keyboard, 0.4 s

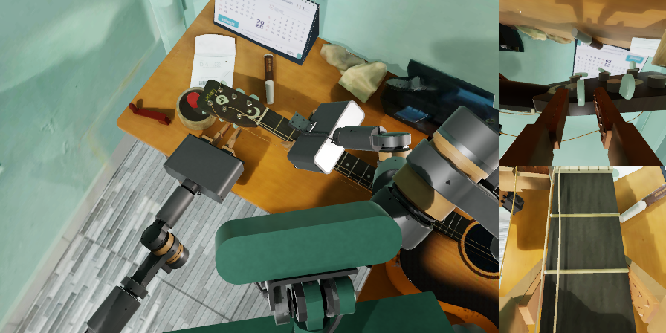R 90 983 363, -51 79 32, 54 1 84, 43. L -39 1014 383, 54 11 83, -84 19 51, 19. Camera 1089, 0 96 29, 100 0 0

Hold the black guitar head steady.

R> x3 L> d1 w1 x11
